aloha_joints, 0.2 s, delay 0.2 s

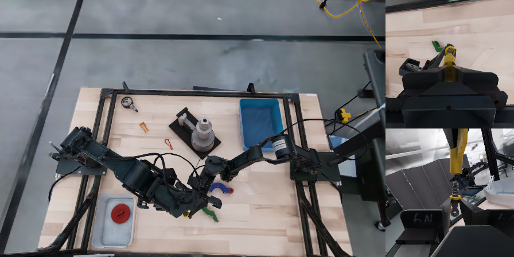R joints 10 133 67 75 -54 29, -219 37 155, -88 46 10, 39 84 -38, 16. L joints -27 108 114 -73 -2 -115, -208 73 246, -15 -35 -92, 4 93 -36, 6. Camera -297 23 1031, 42 1 -91, 3 -100 1
[-0.479, 1.894, 1.991, -1.273, -0.040, -1.999, 0.07, 0.181, 2.329, 1.177, 1.309, -0.936, 0.510, 0.20]

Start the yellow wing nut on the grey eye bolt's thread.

[-0.476, 1.890, 1.967, -1.251, -0.036, -1.998, 0.00, 0.181, 2.329, 1.177, 1.309, -0.936, 0.510, 0.00]
